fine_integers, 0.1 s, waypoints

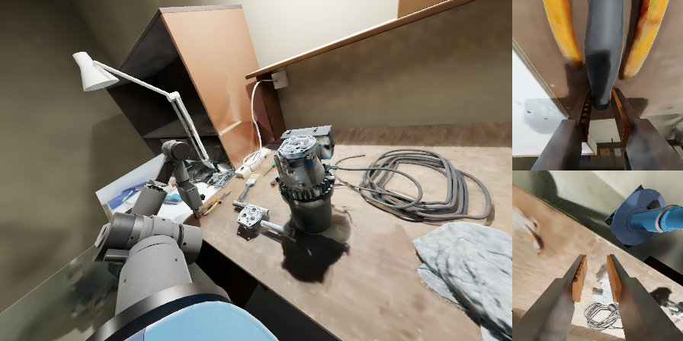R 369 -270 242, 0 0 -100, -73 68 0, 20. L 163 678 17, -20 -2 -98, 13 -99 0, 19. Base. Head 57 42. Camera 206 37 441, 35 79 -50, 77 -55 -32
36933,-26979,24223,-12466,28795,-11,1989,16295,67786,1729,31100,2035,-3187,1851,0,0,0,9898,7285

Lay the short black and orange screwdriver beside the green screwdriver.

36970,-26965,24236,-12456,28795,-4,1954,16134,67657,3929,31099,2014,-3155,0,1,0,0,9873,7286
